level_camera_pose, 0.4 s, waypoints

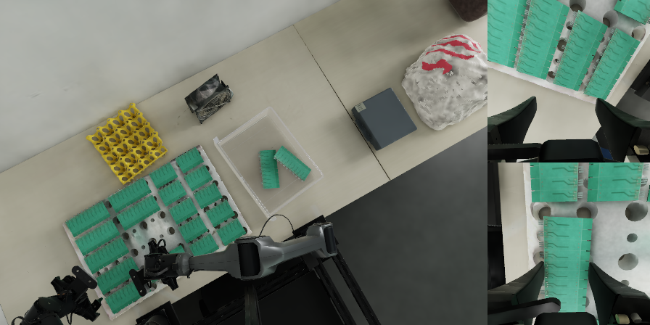R -252 1054 -175, -11 99 -13, -52 6 85, 59. L -470 985 -244, 0 100 -1, 78 -1 -63, 82. Camera 1111, 0 99 15, 100 0 0
R437763206489599487448506585059 L383746189500600499578499437082

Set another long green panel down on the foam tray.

R437763206488598486449506586019 L383746189501600499578499437082
